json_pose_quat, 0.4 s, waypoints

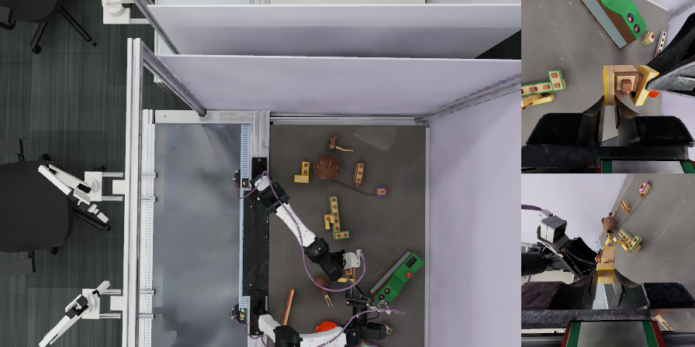R 383 -110 237, 6 97 -23, 43 -23 -87, 31. L 339 -54 201, 66 -31 -68, -1 -91 40, 15. Camera 56 289 2009, -3 2 -100, 100 1 -3
{"right": {"position": [0.383, -0.110, 0.237], "rotation": [0.601, -0.767, -0.155, -0.160], "gripper": 0.031}, "left": {"position": [0.339, -0.054, 0.201], "rotation": [0.195, 0.915, 0.068, 0.347], "gripper": 0.015}}

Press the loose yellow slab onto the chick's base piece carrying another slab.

{"right": {"position": [0.377, -0.104, 0.237], "rotation": [0.561, -0.798, -0.179, -0.129], "gripper": 0.000}, "left": {"position": [0.331, -0.069, 0.207], "rotation": [0.221, 0.912, 0.051, 0.341], "gripper": 0.000}}
